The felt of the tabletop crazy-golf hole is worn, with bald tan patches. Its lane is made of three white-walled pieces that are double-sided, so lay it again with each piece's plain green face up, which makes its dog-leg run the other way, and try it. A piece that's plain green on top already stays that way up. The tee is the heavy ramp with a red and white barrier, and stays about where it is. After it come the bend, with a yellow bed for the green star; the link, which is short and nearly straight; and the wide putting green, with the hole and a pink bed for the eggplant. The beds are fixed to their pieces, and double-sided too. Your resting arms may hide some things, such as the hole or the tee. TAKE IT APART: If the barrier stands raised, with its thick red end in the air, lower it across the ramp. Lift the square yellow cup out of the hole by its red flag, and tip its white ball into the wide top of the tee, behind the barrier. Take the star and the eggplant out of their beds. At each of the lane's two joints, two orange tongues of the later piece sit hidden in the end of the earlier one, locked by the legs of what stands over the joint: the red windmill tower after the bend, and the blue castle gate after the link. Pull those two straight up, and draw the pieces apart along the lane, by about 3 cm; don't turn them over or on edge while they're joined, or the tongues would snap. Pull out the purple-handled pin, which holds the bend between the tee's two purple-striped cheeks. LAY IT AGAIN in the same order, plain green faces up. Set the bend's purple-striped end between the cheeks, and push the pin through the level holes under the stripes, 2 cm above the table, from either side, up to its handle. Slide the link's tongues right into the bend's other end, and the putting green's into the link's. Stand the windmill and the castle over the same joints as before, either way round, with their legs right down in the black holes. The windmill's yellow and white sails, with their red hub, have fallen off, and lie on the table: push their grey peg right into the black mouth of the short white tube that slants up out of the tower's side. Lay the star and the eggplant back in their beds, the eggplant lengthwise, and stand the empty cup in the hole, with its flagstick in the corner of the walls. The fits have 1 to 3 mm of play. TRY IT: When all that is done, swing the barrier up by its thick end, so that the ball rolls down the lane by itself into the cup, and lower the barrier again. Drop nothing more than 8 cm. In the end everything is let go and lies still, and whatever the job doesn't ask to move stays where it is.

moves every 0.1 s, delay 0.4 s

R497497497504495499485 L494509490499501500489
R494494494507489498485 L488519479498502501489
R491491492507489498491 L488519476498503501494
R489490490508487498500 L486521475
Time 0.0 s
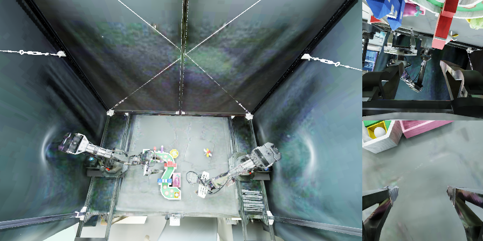C564 R530794270459591501469488406065 L475765299595531491502523597065

R489491488509485498500 L484524476502501501500
R491492489507488498500 L486518480
R490492489507487498500 L486519481505500501500
R488491488509484497500 L485522482508499501500
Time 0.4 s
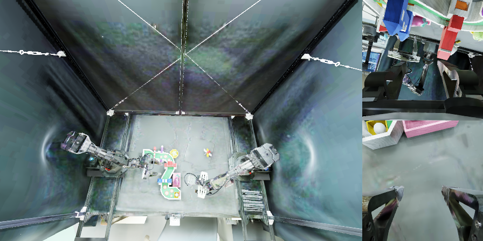C564 R529794271462593505479497402050 L472771294594532489502525597055

R487489487509482496500 L484525476512499500500
R487489486510482495500 L485524475514499499500
R487488486509482495500 L493521480514498498500
R487488486509481495500 L502518484512498497500
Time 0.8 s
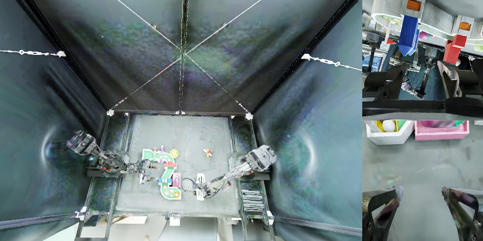C564 R526793270466594510495508400050 L467778287594534491502522598055

R487487486508481495500 L505510491507499498500
R487487486508482494500 L504502495503499498500
R487487485508482494500 L502498496
R487487486507481494500 L501497496
